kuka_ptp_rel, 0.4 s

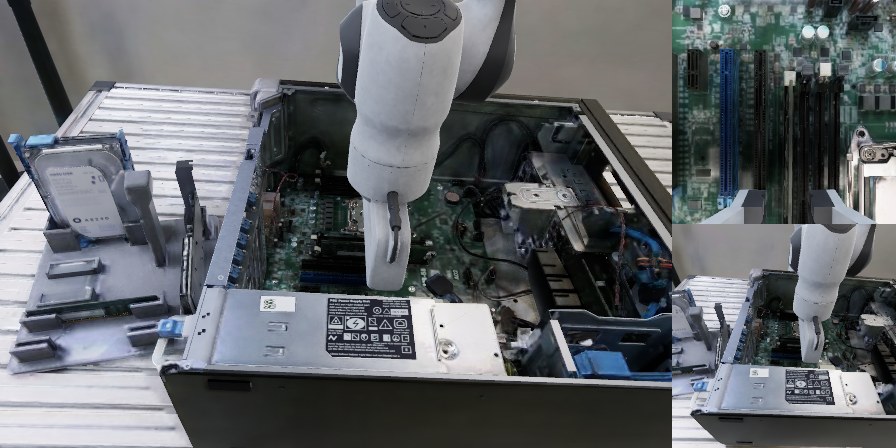R joints 23 18 3 -155 -10 173 139, 338 185 51, -1 -1 -100, -84 -54 1, 23. Camera 697 333 458, -62 -36 -70, -55 83 6

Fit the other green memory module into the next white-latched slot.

PTP_REL {A1 -2.33, A2 -16.84, A3 4.53, A4 -1.96, A5 9.31, A6 -14.72, A7 -6.77}
GRIP(24.3)
